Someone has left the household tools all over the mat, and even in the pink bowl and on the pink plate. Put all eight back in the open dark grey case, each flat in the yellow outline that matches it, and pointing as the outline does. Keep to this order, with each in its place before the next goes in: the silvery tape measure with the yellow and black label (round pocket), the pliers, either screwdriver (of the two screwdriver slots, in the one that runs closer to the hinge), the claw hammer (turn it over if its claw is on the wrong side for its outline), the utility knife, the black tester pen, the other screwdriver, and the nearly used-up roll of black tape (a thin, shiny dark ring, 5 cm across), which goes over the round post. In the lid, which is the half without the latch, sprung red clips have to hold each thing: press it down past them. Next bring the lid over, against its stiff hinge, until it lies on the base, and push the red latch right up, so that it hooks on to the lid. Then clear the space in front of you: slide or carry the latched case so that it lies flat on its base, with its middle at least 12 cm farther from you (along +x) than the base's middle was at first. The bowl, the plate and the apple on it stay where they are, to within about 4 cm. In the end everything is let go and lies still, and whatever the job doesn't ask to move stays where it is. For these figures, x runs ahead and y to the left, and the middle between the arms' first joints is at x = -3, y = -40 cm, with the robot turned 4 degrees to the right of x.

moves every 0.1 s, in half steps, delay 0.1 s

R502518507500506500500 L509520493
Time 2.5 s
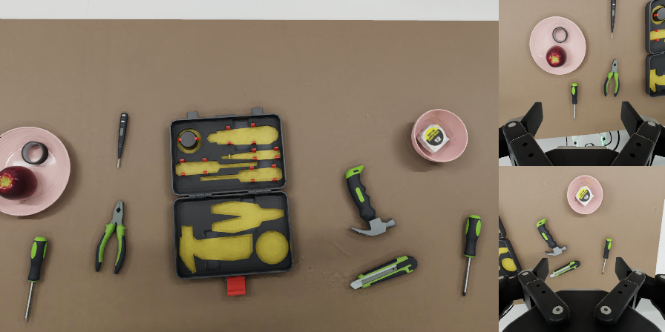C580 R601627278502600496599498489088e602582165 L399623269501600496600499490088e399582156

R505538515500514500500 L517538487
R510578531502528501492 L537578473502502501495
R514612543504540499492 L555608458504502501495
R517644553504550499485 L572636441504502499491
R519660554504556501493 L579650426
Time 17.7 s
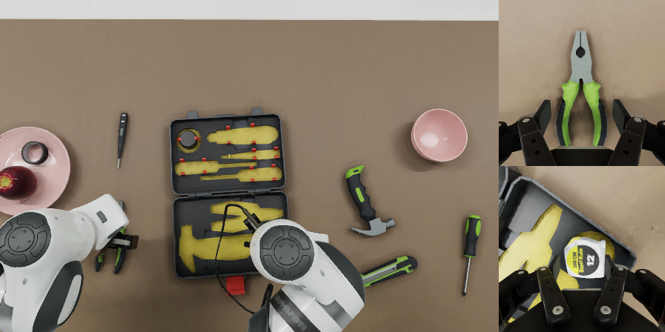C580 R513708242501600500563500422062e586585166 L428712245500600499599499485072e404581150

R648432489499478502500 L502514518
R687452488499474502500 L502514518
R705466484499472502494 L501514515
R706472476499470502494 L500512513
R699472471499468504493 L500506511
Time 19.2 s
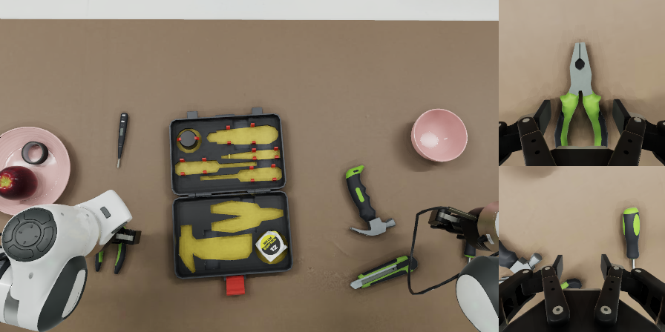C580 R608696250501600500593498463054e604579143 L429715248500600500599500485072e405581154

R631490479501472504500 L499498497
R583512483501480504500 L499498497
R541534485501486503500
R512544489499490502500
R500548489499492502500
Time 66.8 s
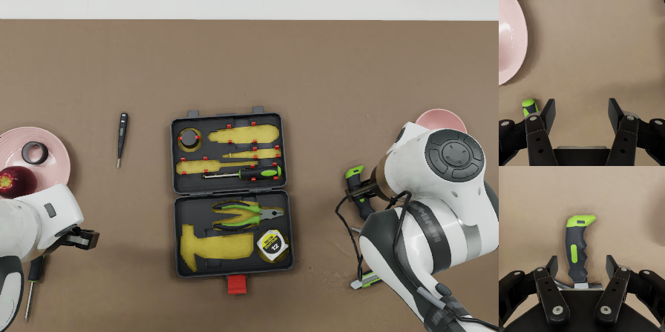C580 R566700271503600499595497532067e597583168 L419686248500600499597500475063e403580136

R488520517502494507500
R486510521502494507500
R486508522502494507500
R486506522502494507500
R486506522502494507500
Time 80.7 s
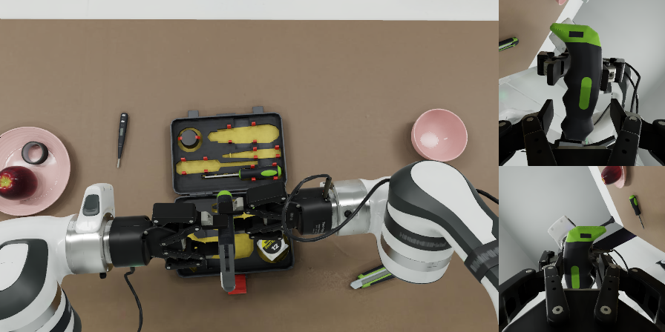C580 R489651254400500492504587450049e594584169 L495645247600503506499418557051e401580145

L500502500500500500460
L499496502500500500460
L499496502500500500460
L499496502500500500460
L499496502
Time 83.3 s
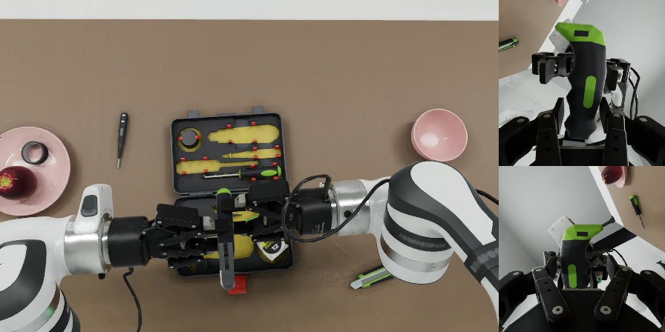C580 R489651254400500492504587450070e594584169 L494645248600503507499418557044e401580145

R503502503 L504504495
R503502503 L504504495
R503502503 L504504495
R503502503 L504504495
R503502503 L504504495
L504504495
L504504495
R522502504 L503504497
R543502505 L503502499
R577502504501500498500 L500502500
R602498500503498497500
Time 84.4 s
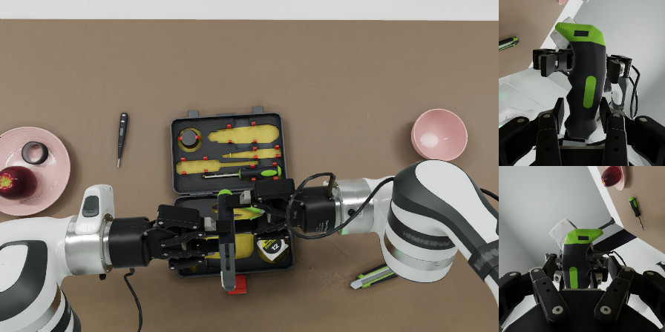C580 R493652256400500493504586450073e595583168 L495645247600503506499418557044e401580145

R610498490516496491500 L498506499506502506490
R605498480529496485500 L496512499515502512490
R587502465547494476500 L495520496530504523490
R574504454560490468500 L493524495544506533490
R568508448568486463495 L491522495554510540490
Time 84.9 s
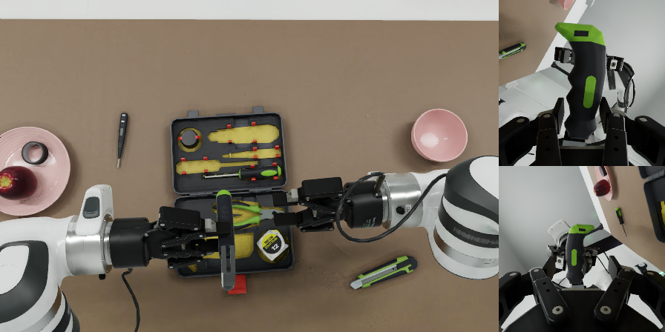C580 R512654256401512491514593467073e598582162 L494649247599512506507414550044e401580144

R569512450572486460495 L491522495559512542490
R570514453574482459493 L489522494561516543490
R574516454572478460500 L489524494561518543490
R573516456572474460500 L487526495561524543490
R574518459570470459500 L486528497559526544490
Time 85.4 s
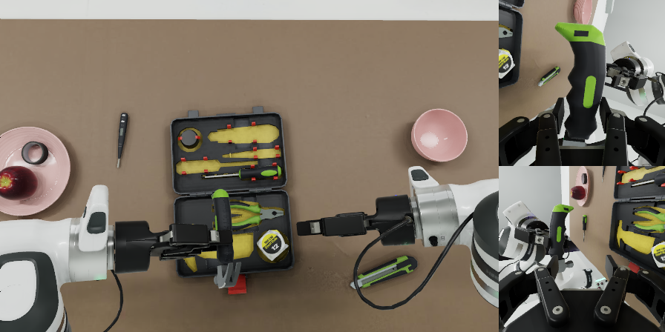C580 R524657249409541491539591513065e598579147 L493655245593537505536408518044e400580139

R574520459567466460500 L485528499557530544490
R574520459565462460500 L485528499555532543490
R574520459562458458495 L485528501555536543490
R575518461559456459495 L485528501553538542490
R575518461557452459493 L485528501551540542490
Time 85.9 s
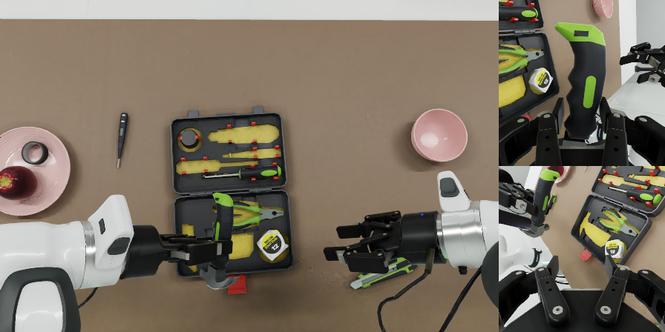C580 R538661243425566492551565557060e598579135 L491662243579561503560423481044e401580136

R575518461555450458500 L484528503548542543490
R574520460551446459500 L484528503545546541490
R573520462549444458500 L482528504543548541490
R573520462545442457500 L481528506540550542490
R573520462543440456500 L482532508538552541490
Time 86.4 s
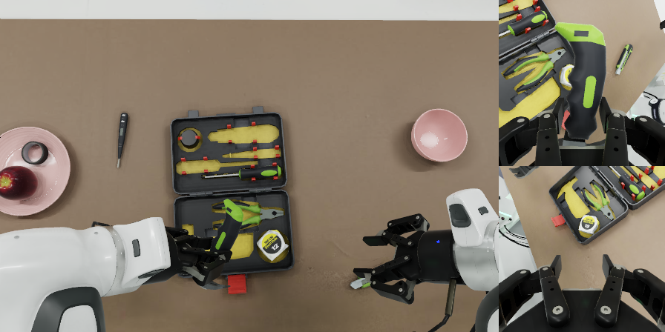C580 R552665237448585494538530588058e597581125 L489667240560580502568450446044e403580135

R573520462537438456500 L483532511534554542490
R573518462535436455500 L485534514532558541490
R573518462531432456500 L484538515526560541490
R573518462527430454500 L486540516521560542490
R568524463522432457500 L486540514517562542490
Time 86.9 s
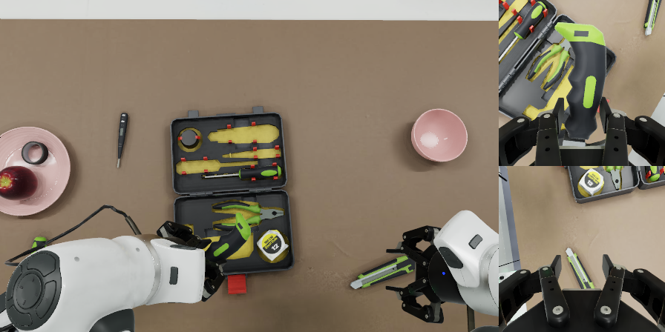C580 R564668232473596496507507600058e596583117 L487672239540592503558478421044e404580136

R564528463517434459500 L486540514514564543490
R551546469514446467500 L486538514508564543490
R540560476510456472500 L486538514506564543490
R528582482507470479500 L486540514502560537490
R520598486505478485500 L488544515499554533490
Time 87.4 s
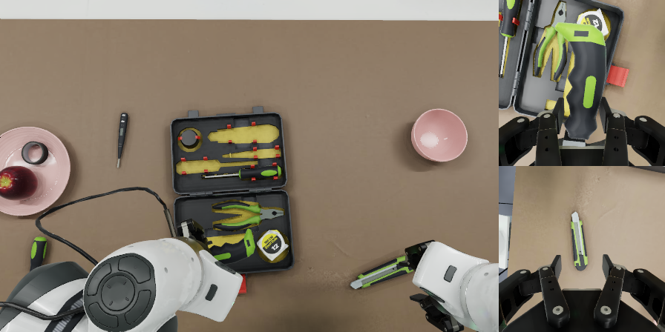C580 R575677227496600498472501596058e596584113 L484680237512599502526499403044e408581143

R512612489505486491500 L490566516497544527490
R506620494502490494500 L490584516497534520490
R501610498501492496500 L492594516497524514490
R496596501499492497500 L496594518497518508490
R492574504498492499500 L496578518499514504490
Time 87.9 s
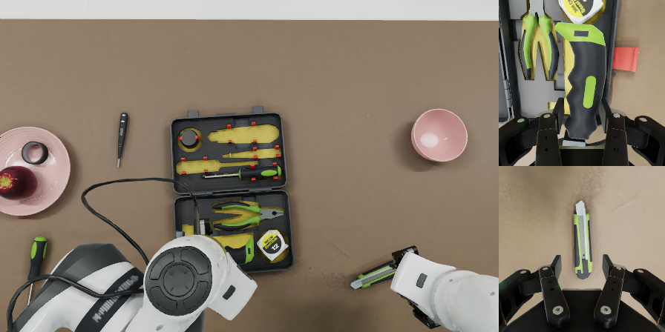C580 R577697225500600501469499595058e596583116 L483692237501600500510500401044e411582151

R490556503498494499500 L495562515499512502490
R490536503498494499500 L493544513501510503490
R490520503498494499500 L492532512501510503490
R490510503498494499500 L490528509501510503490
R490504503501494498500 L490528509501508503490
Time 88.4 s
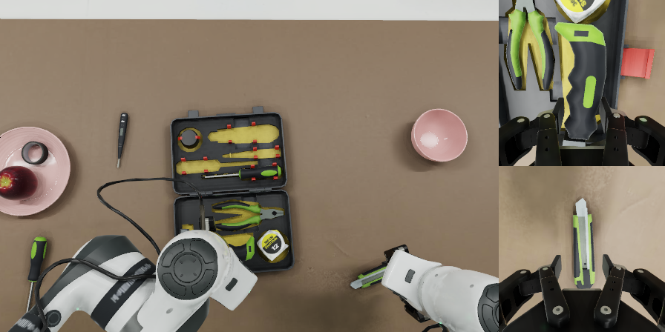C580 R578704225500600500469500595058e596582121 L484700238501600499509499400044e413583156

R490504505501494498500 L492532510501508503490
R490504503501494498500 L492534512501508503490
R492504504 L492536512501508503490
R497504503 L492536512501508503490
L492534510501508504490
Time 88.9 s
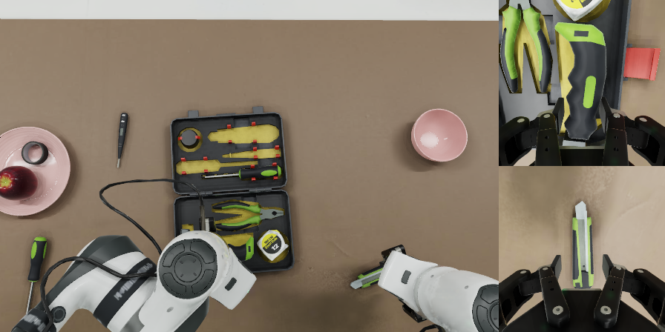C580 R576704225500600500467500594058e596581122 L484704238501600499508499400044e413583158

L492534510501508504490
L494526511501506503490
R499496502 L494520511501506503490
R499496502 L494516511501506503490
R499496502 L492514510501506503490
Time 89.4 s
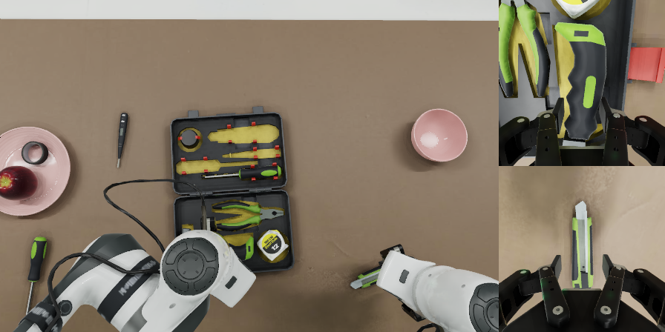C580 R576705226501600500466500594058e596581123 L484706238501600499507499400044e414584159

L492512510501506503490
L492512510501506503490
L493512508
L495510507
L496506505
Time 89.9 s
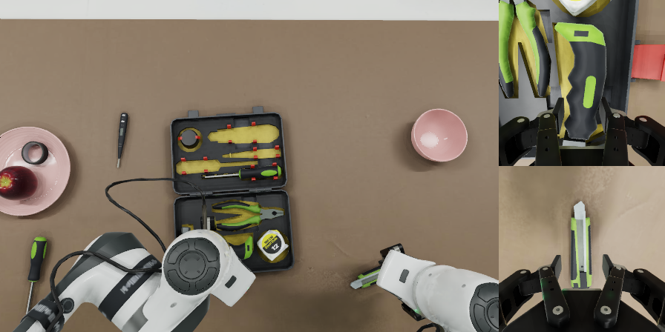C580 R576704226500600501466500594058e596581123 L483708239500600500506500400044e414584160

hold
hold
L502496501
L502496501
L502496501
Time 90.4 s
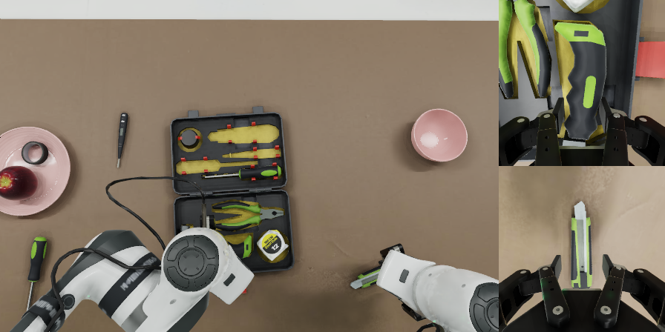C580 R576704226500600500466500594058e596581123 L483708239500600499505499400044e414584161

L502496501
L501496503
L499496502
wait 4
L501502498
L501506498496498501490
L501508498
L501512498
L503514497
L503516497
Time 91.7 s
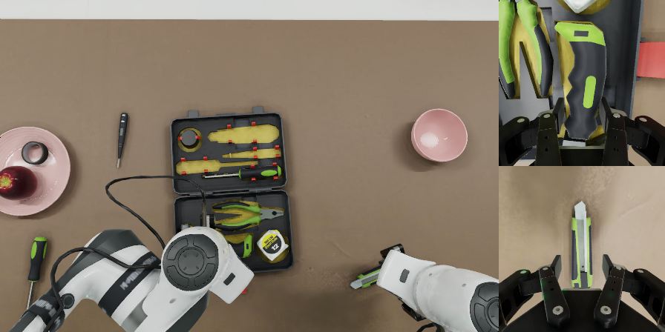C580 R576704226500600500466500594058e596581123 L483708239500600499505499400044e414584161

L503518499
L503518499
L504518499
L504520501
L504520501
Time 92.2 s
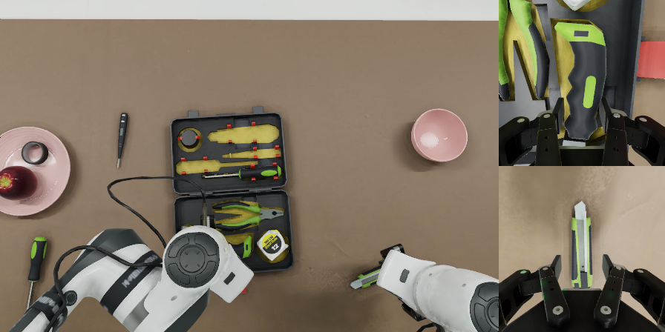C580 R576704226500600500466500594058e596581123 L482710239499600498505498400044e414585162

L505520504
L505518504
L505514504
L503512503
L503512503
L503512503
L503512503
L503512503
L503512503
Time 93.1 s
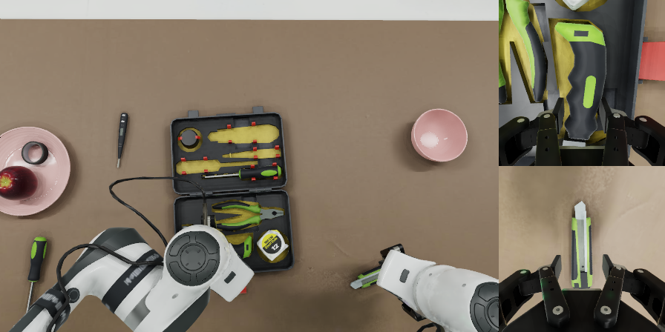C580 R576704226500600500466500594058e596581123 L483711239500600498505498400044e415585163

L501510503
L501508503
L501506503
L501506503
L501506503
L502506501
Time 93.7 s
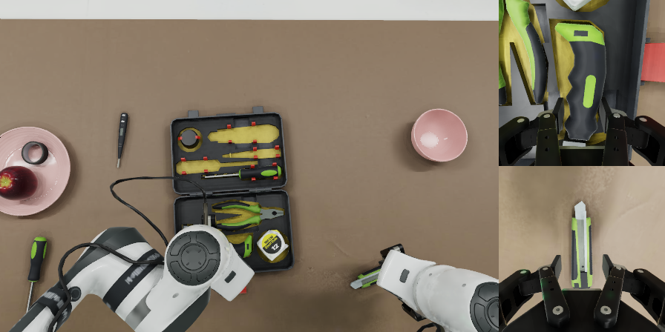C580 R576704226500600500466500594058e596581123 L483712239500600498505498400044e415585164

L502506501
L502506501
L502506501
L502506501
L502506501
L506506502
L509506503
L513506505
L515506505
L516502503
L514500503
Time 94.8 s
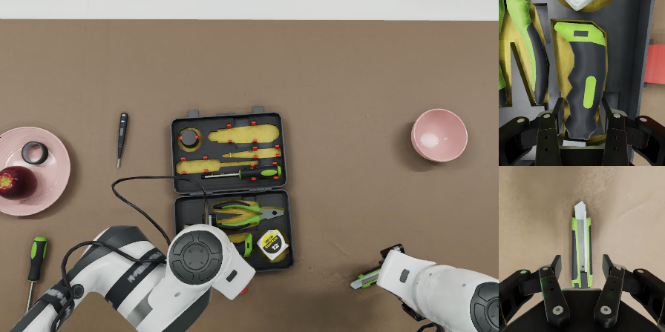C580 R576704226500600500466500594058e596581123 L483713240499600498506498400044e415586165

L511502500
L507504498
L505504498
L503504497
L501504496
L499502496
L499502496
L499502496
L499502496
L499502496
L499502496
L499502496
L499502496
L499502496
L499502496
L499502496
L499502496
L499502496
L499502496
L499502496
L499500496
L499500496498502499514
L499500496498502499509
L499500496498502499509
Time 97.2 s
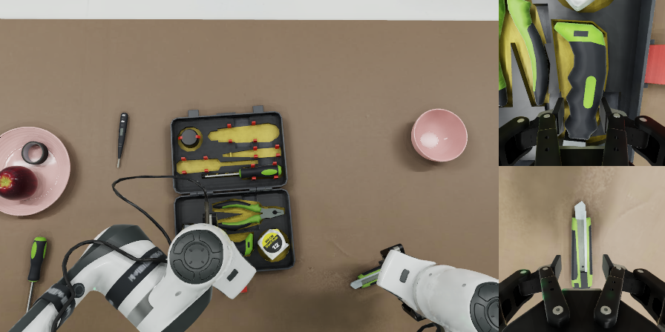C580 R576704226500600500466500594058e596581123 L483713240500600498506498400046e415586165

L499500496
L498494495
L498490495
L498488495
L498490495
L498490495
L496490494
L496490494
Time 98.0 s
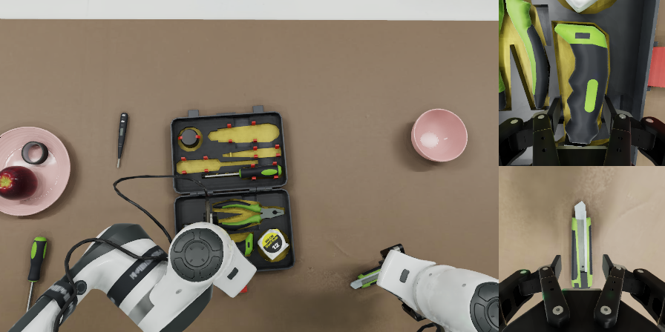C580 R576704226500600500466500594058e596581123 L484714240500600498506498400052e415586166

L496492494
R500518500 L496482494
R500536500 L498474495
R500550500 L499468496
R497560501 L502464494
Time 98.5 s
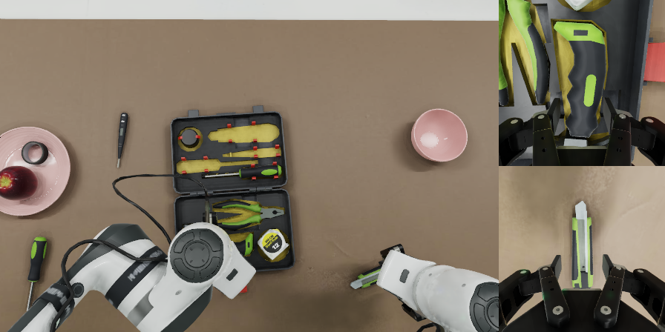C580 R577706226500600500467500594058e596581124 L483711240499600498505498400052e415585164

R497560501 L502442494
R495554502 L502424494
R495540502 L477430530499478497500
R494528504 L448444562501456498500
R494518504 L418470600501434498495
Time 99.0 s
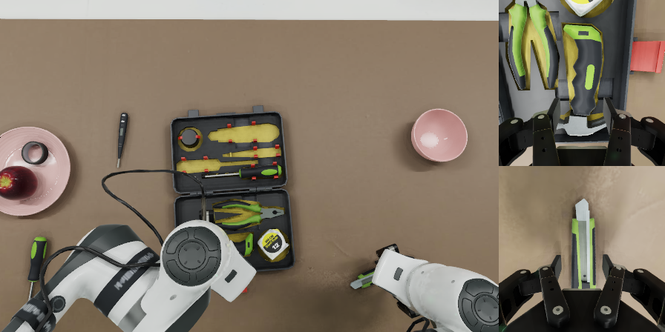C580 R577712225500600499466501594058e596580129 L482700242499600499508499400052e413584160

R496514505 L401490622498418499495
R496512505 L397502633498412499493
R496512505 L401510641498410499500
R497512501 L406514645498410499495
R498512499 L405516647497410501500
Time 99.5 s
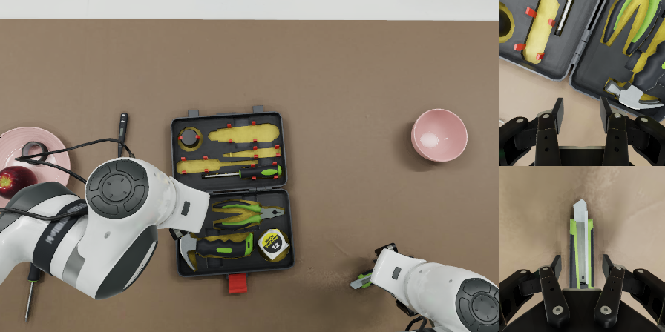C580 R576713226500600500466500594058e595580130 L461694263500600500554500416045e410585164

R498508499 L404516650497410501500
L401516654499410504500
L401516654499410504500
L399516653499412504500
L409526642499420504500
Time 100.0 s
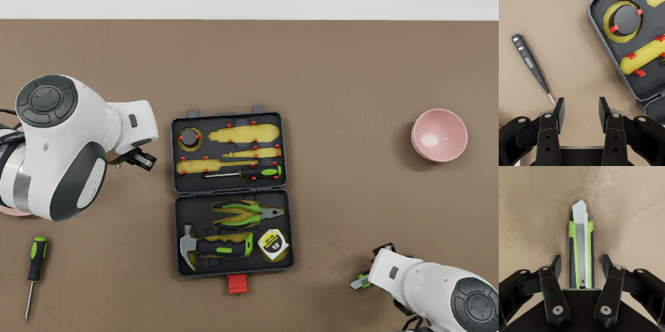C580 R576715226500600500466500594058e595580132 L440693291502600500593498463042e408592180

L418534628499428504500
L449556590499450504500
L475572559499468504500
L493574531499482504500
L499566521499488502500
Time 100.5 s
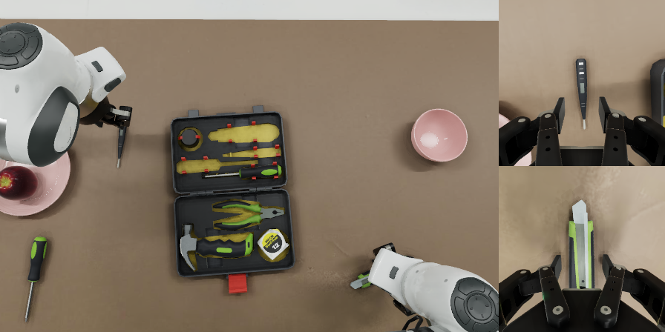C580 R576715226500600500466500594058e595580132 L429698305501600499599499489042e407599191

L500546519501492503500
L500530519503492503500
L498520516503492503500
L498518516503492503500
L498518516503492503500
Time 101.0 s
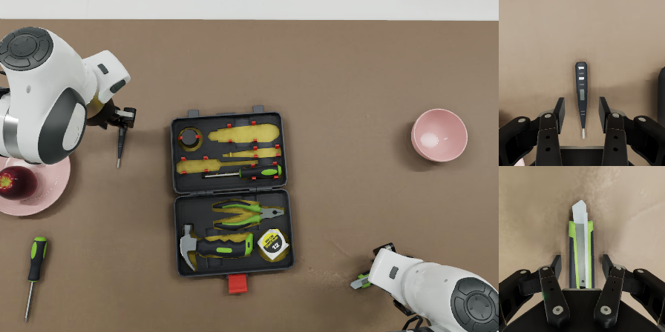C580 R576715226500600500466500594058e595580132 L429703305501600498600499491042e407601194

L498520516503492503500
L499518515503494503500
L500516511
L502510507
L501502504
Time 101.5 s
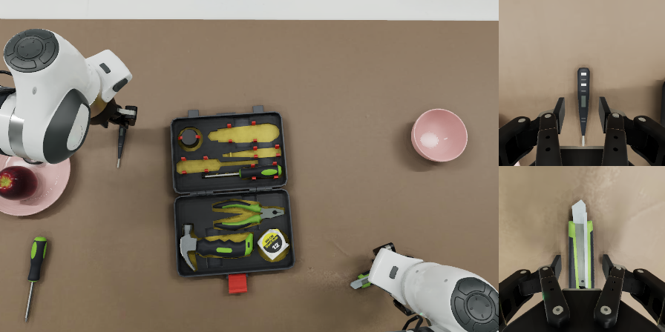C580 R576714226500600500466500594058e595580132 L429705307500600499600500494042e407603195

hold
L498496499
L497496497
L497498497
L498498495
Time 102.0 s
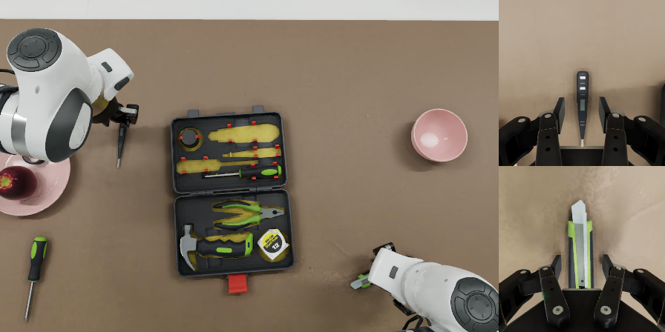C580 R576714226500600500466500594058e595580132 L429705308500600500600500494042e407603196

L498498495
L499498496
L499498496
L499498496
R501500498497500501460 L499498496
R501500496497500501460 L499498496
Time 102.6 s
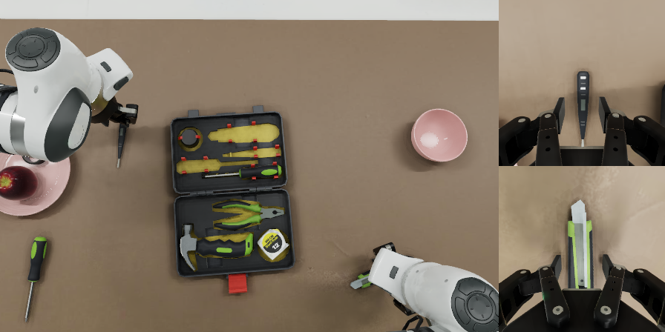C580 R576714226500600500466500594057e595580132 L429705308500600500600500494042e407603196

R501500496497500501460 L499498496
R501500498499500502460 L499498496
R501500498499500502466 L499498496
R501500498499500502466 L499498496
R501500498499500502466 L499498496
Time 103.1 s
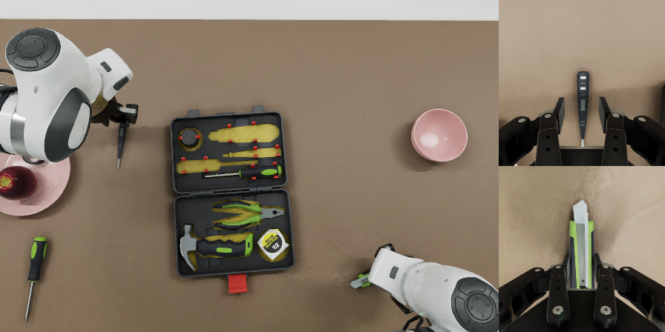C580 R576714226500600500467500594034e595580132 L429705308500600500600500494042e407603196

L499498496
L499500496
hold
hold
R496480499
